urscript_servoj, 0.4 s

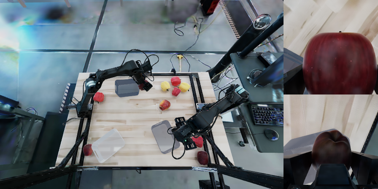R joints 32 87 69 -61 -7 24, -180 -221 150, -20 11 -97, -97 -19 18, 60. L joints 24 127 119 -67 6 -17, 184 4 141, 1 -28 -96, -76 -63 18, 68. Camera -254 15 932, 42 0 -91, 0 -100 -1
servoj([0.5644, 1.5098, 1.2025, -1.0728, -0.1138, 0.4160]) # right
rq_move(66) # right
servoj([0.4177, 2.2239, 2.0706, -1.1609, 0.1011, -0.2925]) # left
rq_move(38) # left

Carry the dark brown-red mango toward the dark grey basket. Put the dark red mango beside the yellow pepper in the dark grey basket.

servoj([0.1899, 1.7449, 1.4521, -1.1299, -0.1602, 0.1229]) # right
rq_move(196) # right
servoj([0.5751, 1.9679, 1.6109, -0.9817, 0.1748, -0.5957]) # left
rq_move(166) # left
